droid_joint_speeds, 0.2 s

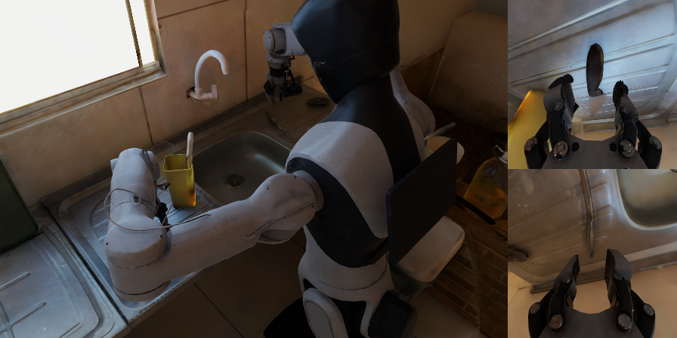R joints 42 -71 -67 -54 -115 -27 -72, 547 -306 238, 0 1 -100, 34 94 1, 38. L joints -34 -10 33 -111 175 -11 71, 374 376 170, 13 -4 -99, 30 95 0, 55. Camera -349 637 1000, 56 -51 -65, -68 -74 0

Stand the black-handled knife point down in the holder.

[0.00, 0.00, 0.00, 0.00, 0.00, 0.00, 0.00, 0.68, 0.05, -0.07, 0.12, 0.05, 0.00, 0.00, -0.18, 0.53]
